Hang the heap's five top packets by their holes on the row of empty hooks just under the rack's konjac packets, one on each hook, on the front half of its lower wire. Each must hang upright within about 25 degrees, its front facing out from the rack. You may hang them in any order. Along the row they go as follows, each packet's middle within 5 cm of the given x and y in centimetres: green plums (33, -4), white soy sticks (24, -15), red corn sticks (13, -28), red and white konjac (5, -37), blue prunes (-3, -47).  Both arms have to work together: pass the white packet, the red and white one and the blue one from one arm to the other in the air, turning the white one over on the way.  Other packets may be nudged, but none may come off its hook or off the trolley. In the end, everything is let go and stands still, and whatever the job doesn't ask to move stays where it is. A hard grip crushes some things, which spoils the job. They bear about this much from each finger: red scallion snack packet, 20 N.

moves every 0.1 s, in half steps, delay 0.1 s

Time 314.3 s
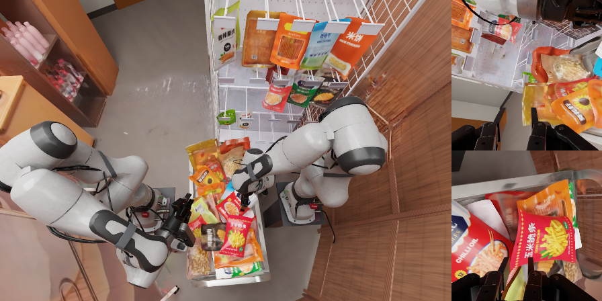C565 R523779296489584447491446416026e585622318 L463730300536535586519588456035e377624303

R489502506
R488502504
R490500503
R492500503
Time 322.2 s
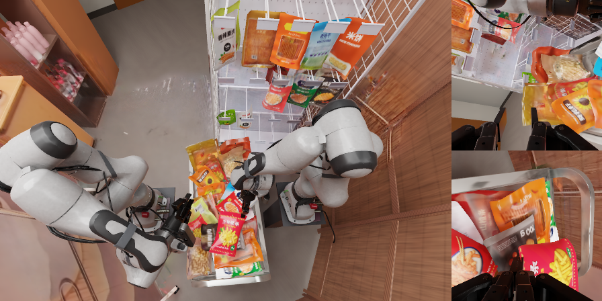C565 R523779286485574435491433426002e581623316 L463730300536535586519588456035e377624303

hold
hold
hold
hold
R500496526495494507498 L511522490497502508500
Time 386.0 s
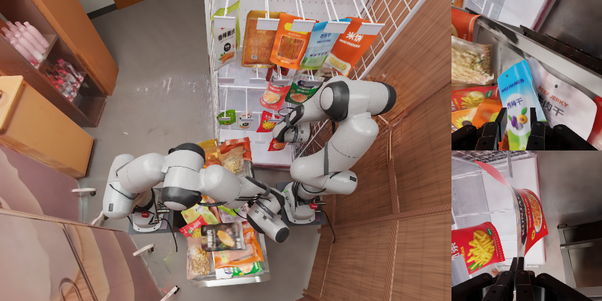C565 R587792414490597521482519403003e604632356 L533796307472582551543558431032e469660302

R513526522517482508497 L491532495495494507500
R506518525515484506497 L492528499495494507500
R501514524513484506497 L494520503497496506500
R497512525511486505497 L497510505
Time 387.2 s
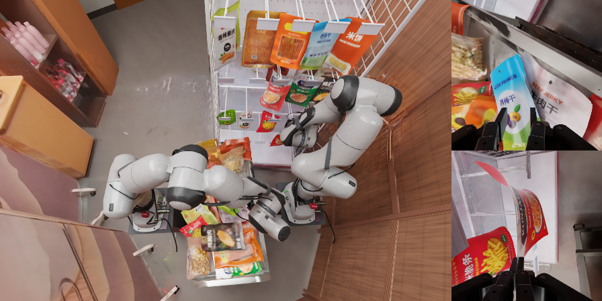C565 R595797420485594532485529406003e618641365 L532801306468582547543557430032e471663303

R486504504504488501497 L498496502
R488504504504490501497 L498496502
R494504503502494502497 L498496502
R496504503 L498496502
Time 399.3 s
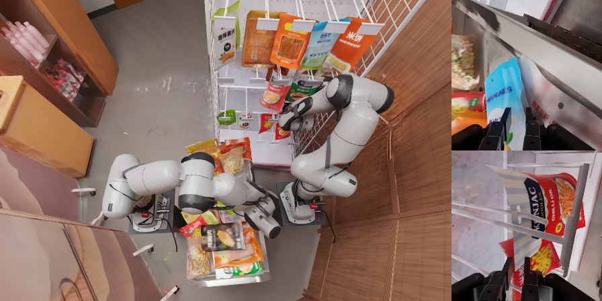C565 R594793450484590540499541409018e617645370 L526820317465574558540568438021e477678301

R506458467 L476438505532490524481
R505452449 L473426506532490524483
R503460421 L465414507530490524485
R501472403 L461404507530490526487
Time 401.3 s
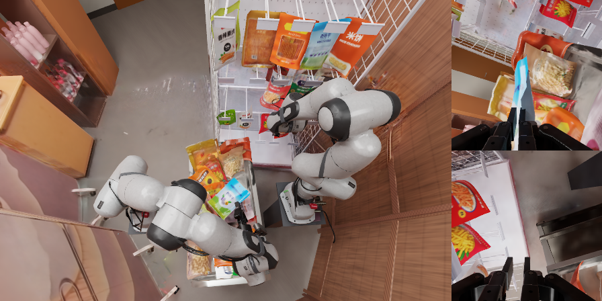C565 R575780406493600498470496405018e594624336 L516773302480523595542590487007e465666274

R441470464474520500500 L491452511
R433468457470522500500 L493456505
R441470464474518502500 L492460499
R436468460474520502500 L493470495
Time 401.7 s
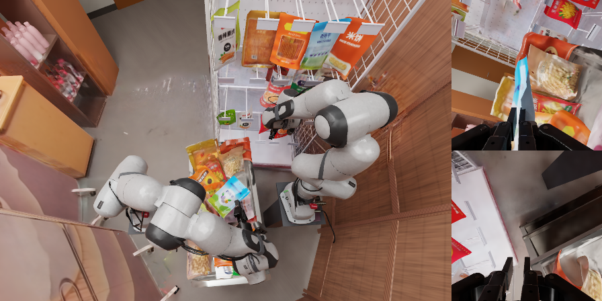C565 R568777399493599487462485409018e591623332 L516770304480522595542590489007e464664275

R433466453470522502500 L495482495
R440468458474520502500 L495494497
R435466456472520502500 L498504498
R431464451472522502500 L498508500
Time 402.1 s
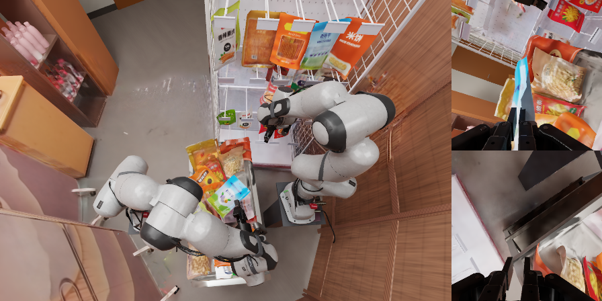C565 R561774392491596475452474416018e588623329 L515766304481521596543590489007e462661274

R435466456474520502500 L500508500
R433464453472520502500 L502508500
R430462449470522502500 L502508498
R435464452474520504500 L501508496
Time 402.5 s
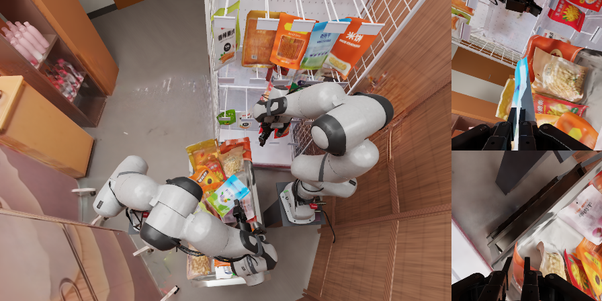C565 R553770383488592463443463426018e587623328 L515766304481520596542590489007e462661274

R431462451472520504500 L501508496
R430458445472522502500 L503508495
R432460449474520502500 L504508497
R430458447474520502500 L506506497
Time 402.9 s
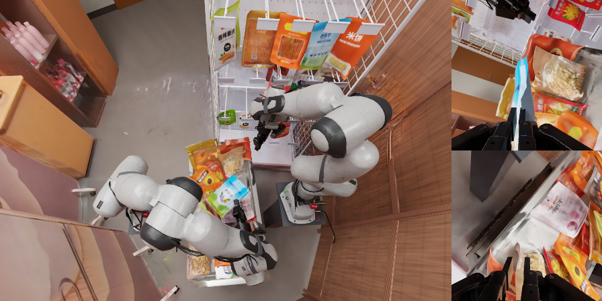C565 R545766374482586453436454439018e586623326 L515766304480521596542590489007e462661274

R430458443472520502500 L506506497
R432458445474520502500 L504504497
R430456443474520502500
R430456443474520502500
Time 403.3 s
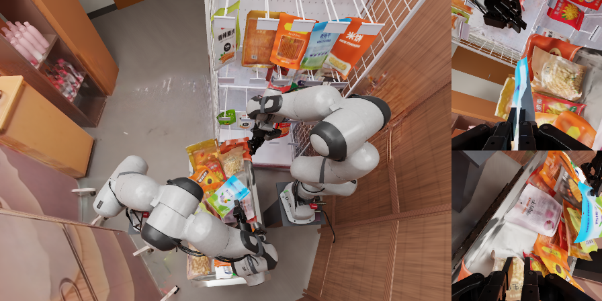C565 R536762365476579444430446453018e585623324 L515767304480521596542590489007e463662274

R432458445474520502500
R448466461482514502500
R457470466484512502500
R463474469486510502500
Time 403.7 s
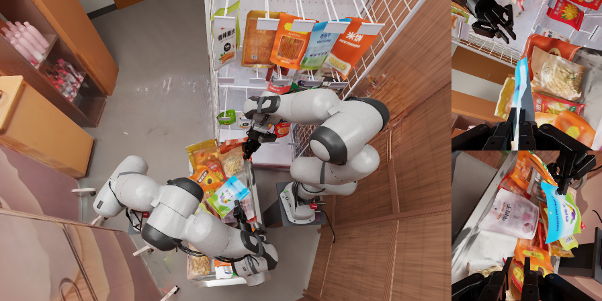C565 R528757357470573438426441466018e584623322 L515767304480521596542590489007e463662274

R465476468486510502500
R470478470488508500500
R474482473490506499500
R477484479492504501500
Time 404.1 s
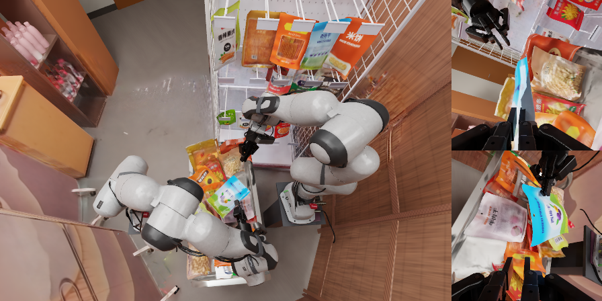C565 R524755353467569435425439474018e583623320 L515767304480521596542590489007e463662274

R479484483494504501500
R481484482494504501500
R481484482494504501500
R484486484494504501500
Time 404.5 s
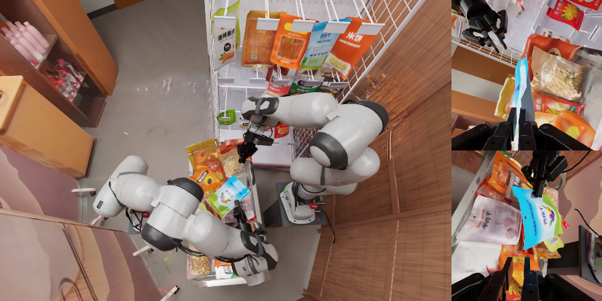C565 R521754350465567434424438478018e582623319 L515767304480521596542590489007e463662274

R486488488
R489490493
R491490495
R492490497
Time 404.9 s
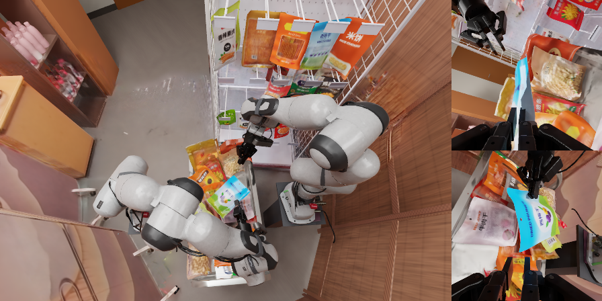C565 R520753349464566434424438480018e582623317 L515767304480521596542590489007e463662274

R492490497
R492492497
R494492499
R494494501
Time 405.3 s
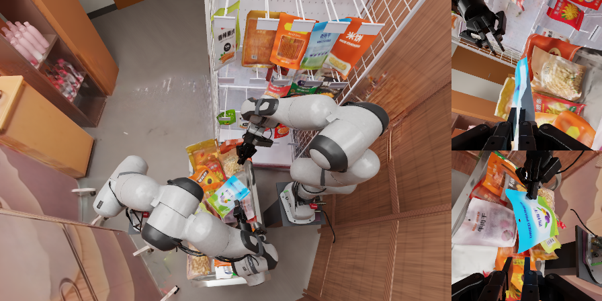C565 R520753348464566434424438480018e582623317 L515767304480521596542590489007e463662274

R496494503
R497496505
R497496506
R499498504
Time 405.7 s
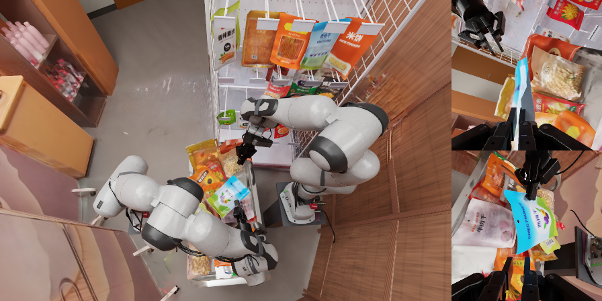C565 R520752348464566434424438480018e582623317 L515767304480521596542590489007e463662274

R499498504
hold
hold
hold
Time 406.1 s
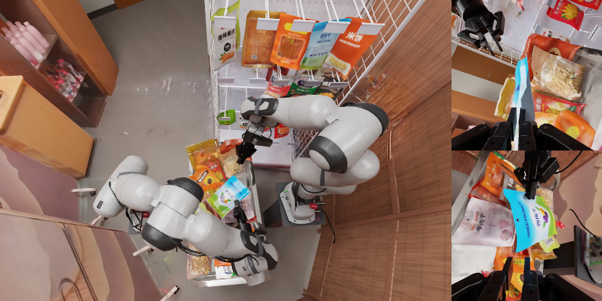C565 R519752349464566434424438480018e582623317 L515767304480521596542590489007e463662274

hold
R496518488489504510522
R493534481480508519522
R490550471472514528519
R490564469468516535510
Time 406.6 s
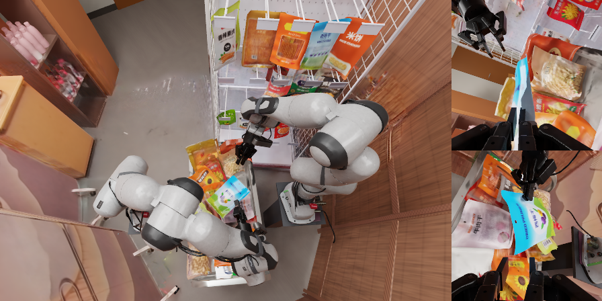C565 R519754347460560431426434486039e585624325 L515767304480521596542590489007e463662274

R487570463465518539500
R483570462465518539500
R476562459472514532500
R472554457479510525500
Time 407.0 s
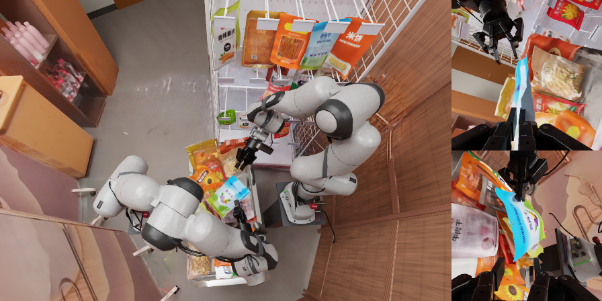C565 R518760343448544427435424500040e592627344 L515767304480521596542590489007e463662274

R477542465490506516500
R478534471497504510500
R483530476
R485528478
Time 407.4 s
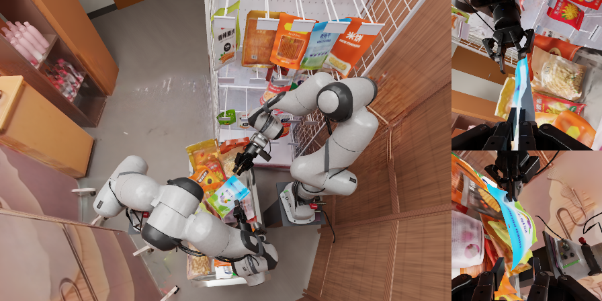C565 R514764338441532426442419511040e598634360 L515767304480521596542590489007e463662274

R491526481506498501500
R493526481506498499500
R493526481506498499500
R493528481506498499500
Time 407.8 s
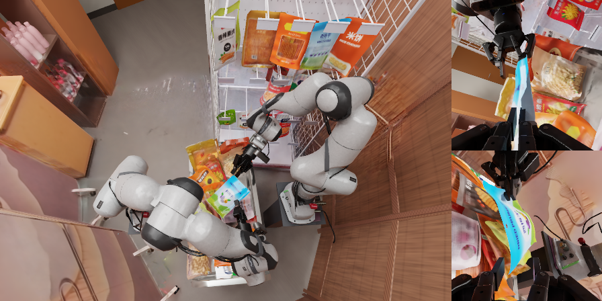C565 R512765336441532426442419511040e598636362 L515767304480521596542590489007e463662274

R493528477506498501500
R493528481506498501500
R496524484506498501500
R500522488508498501500e489504506
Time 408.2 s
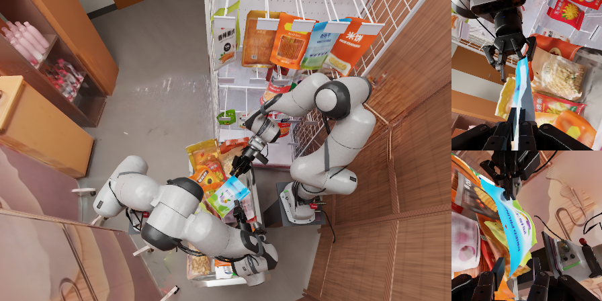C565 R511766335441532426442419511040e597636363 L515767304480521596542590489007e463662274

R501522490508498501500
R503522492508498499500
R503522492508498499500
R505518491
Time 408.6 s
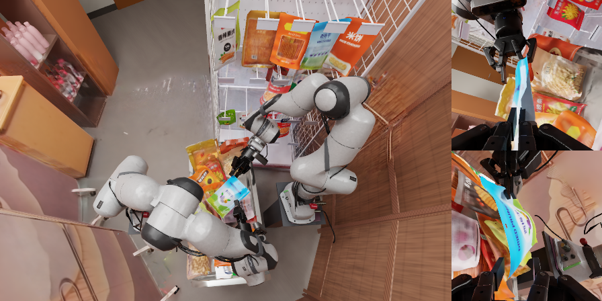C565 R510767335441533426442419510040e597637364 L515767304480521596542590489007e463662274

R507514491
R509508495
R510506497
R506502499
